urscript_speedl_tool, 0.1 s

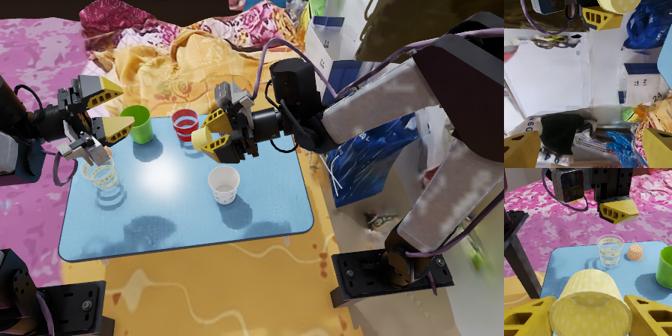R -57 449 346, -96 25 -13, -12 4 99, 45. L -214 420 388, 92 1 39, 1 100 -3, 70. Camera 662, 5 84 53, 100 -6 0

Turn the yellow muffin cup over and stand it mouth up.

speedl(in_tool([-0.029, -0.014, 0.028, 0.00, -0.41, -0.01]), a=5) # right
rq_move(139) # right
speedl(in_tool([-0.107, -0.012, -0.097, 0.02, -0.34, 0.01]), a=5) # left
rq_move(64) # left
